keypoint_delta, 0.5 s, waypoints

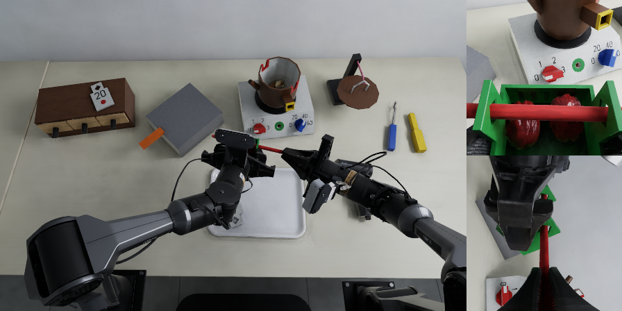R 104 650 295, -80 19 57, 14 -86 48, 7. L 4 682 325, 20 59 78, 97 0 -24, 68. Camera 855, -3 91 41, 100 3 0

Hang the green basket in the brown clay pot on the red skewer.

R500500500501494503499507496 L508499498521502494475500506
